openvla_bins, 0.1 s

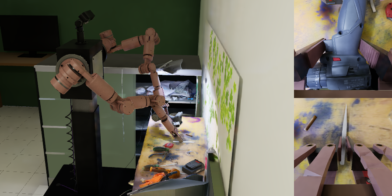R 200 250 1970, 53 73 42, -1 51 -86, 8. L 115 123 2096, 25 95 16, -49 27 -83, 63. Camera 931, 0 -94 -34

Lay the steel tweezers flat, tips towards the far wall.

128 126 128 128 127 128 151 128 128 128 128 128 128 126
